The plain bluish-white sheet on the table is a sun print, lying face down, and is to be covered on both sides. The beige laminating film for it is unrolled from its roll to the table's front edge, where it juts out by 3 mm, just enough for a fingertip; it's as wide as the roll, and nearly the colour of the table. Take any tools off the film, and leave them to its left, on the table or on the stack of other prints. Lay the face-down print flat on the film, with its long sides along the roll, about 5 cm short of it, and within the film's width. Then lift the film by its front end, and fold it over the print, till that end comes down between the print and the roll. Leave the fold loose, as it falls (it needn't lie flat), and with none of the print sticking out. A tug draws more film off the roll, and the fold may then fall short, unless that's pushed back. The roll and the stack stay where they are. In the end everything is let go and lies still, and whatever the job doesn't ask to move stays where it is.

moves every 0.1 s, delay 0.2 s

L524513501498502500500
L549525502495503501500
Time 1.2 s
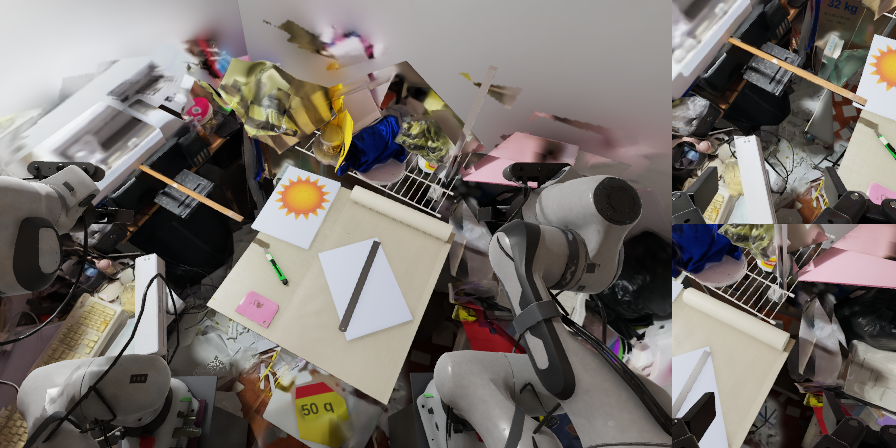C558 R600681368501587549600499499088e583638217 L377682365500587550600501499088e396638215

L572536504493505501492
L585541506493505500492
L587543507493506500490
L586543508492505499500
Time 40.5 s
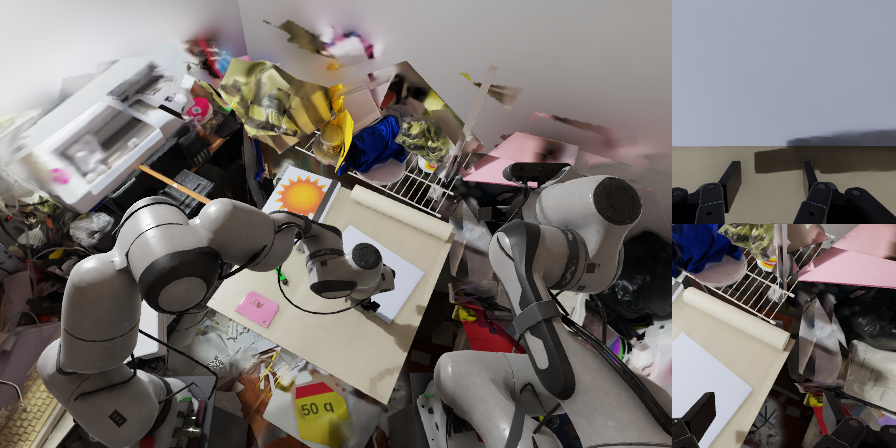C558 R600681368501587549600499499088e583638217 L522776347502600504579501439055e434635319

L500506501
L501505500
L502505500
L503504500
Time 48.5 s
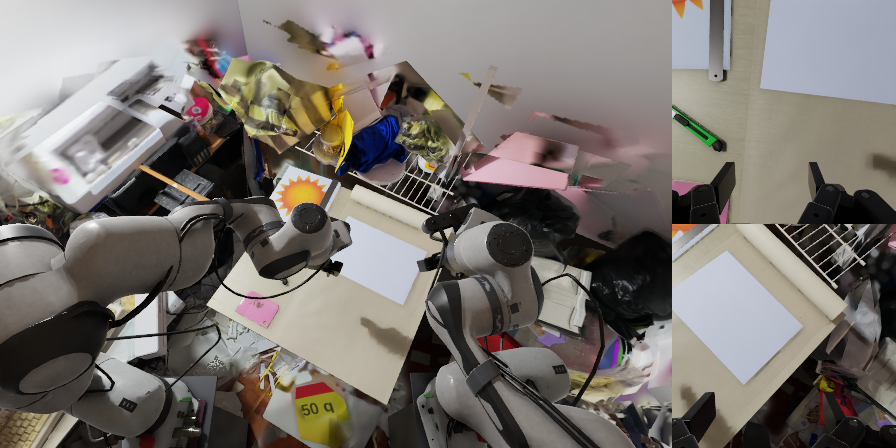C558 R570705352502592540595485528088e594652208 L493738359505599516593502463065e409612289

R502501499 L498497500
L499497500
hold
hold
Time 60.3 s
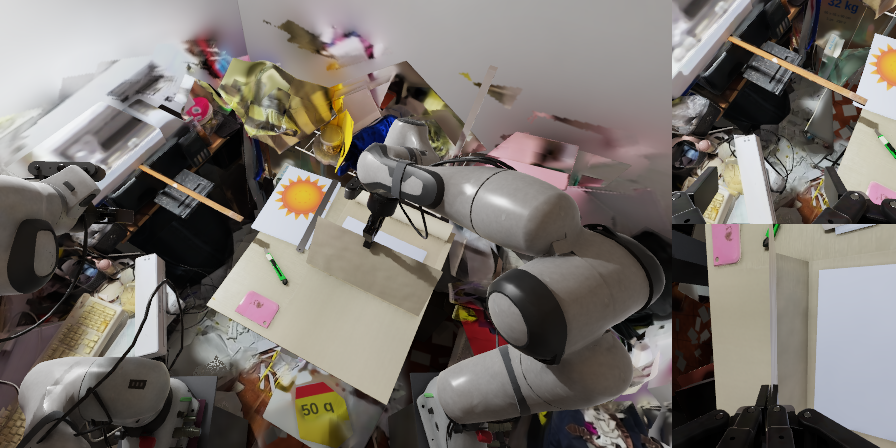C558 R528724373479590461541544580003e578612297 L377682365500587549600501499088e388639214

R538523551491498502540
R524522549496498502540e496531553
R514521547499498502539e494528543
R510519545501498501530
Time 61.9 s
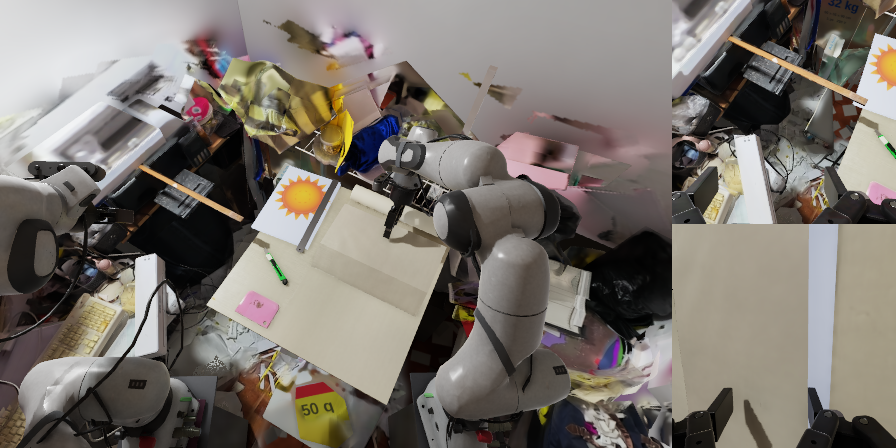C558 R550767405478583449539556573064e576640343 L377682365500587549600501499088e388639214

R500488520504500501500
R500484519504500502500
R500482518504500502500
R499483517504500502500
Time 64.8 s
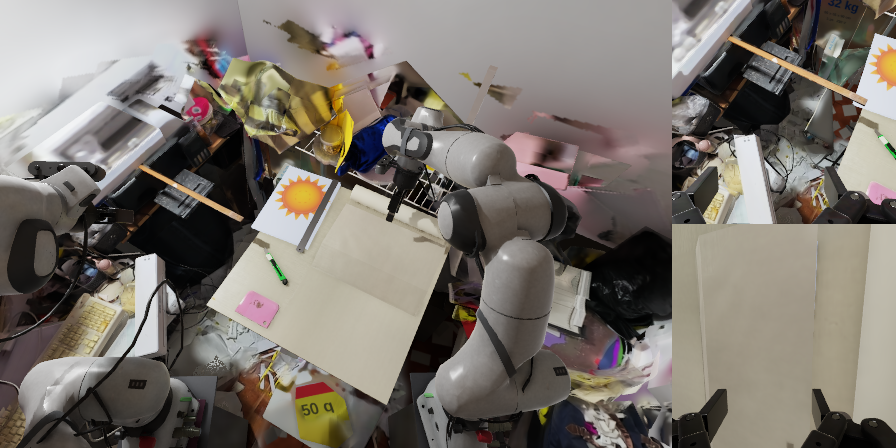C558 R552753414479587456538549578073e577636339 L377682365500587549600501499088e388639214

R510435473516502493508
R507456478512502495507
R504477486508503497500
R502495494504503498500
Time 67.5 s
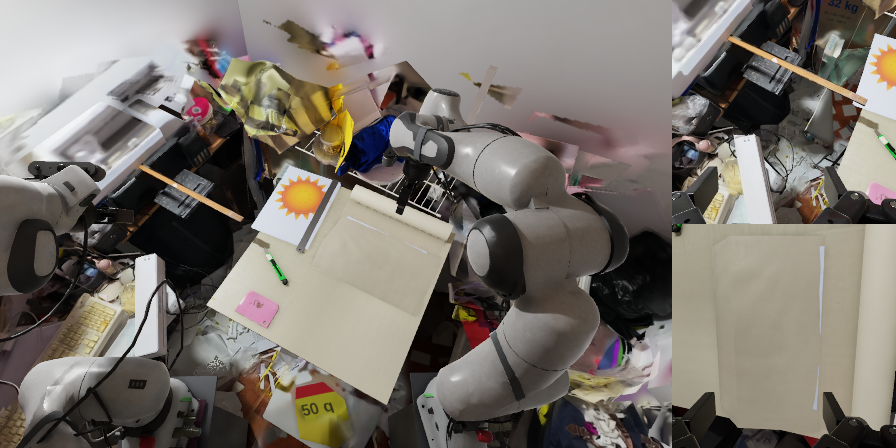C558 R555729406485595473543531585088e579618315 L377682365500587549600501499088e388639214

hold
hold
hold
hold
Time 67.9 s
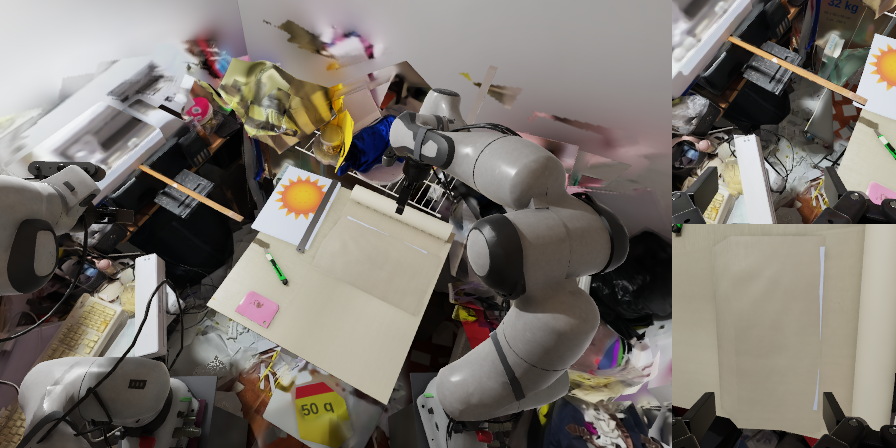C558 R555729406485595473543531585088e579618315 L377682365500587549600501499088e388639214

hold
hold
hold
hold
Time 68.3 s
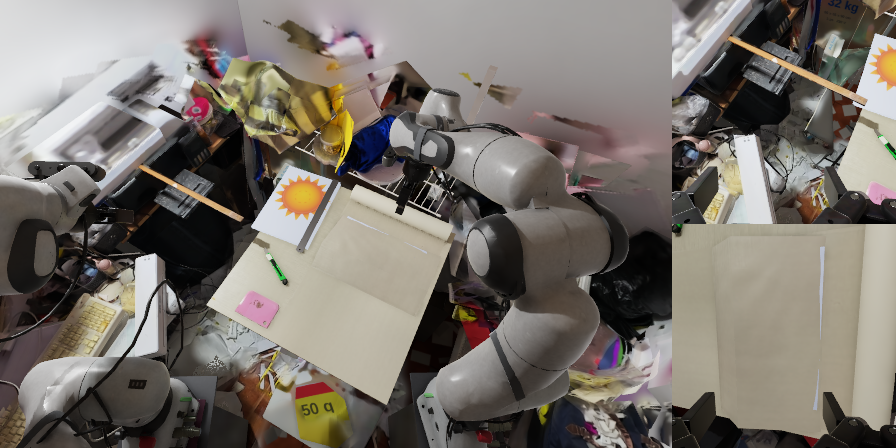C558 R555729406485595473543531585088e579618315 L377682365500587549600501499088e388639214

hold
hold
hold
hold
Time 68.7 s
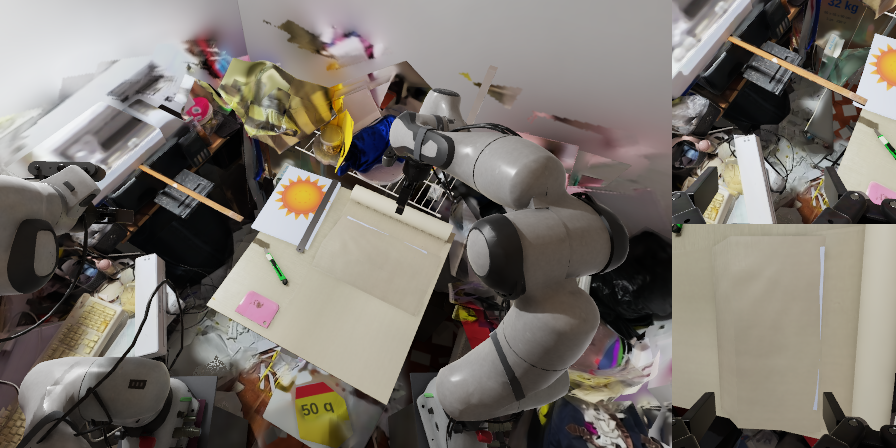C558 R555729406485595473543531585088e579618315 L377682365500587549600501499088e388639214

done
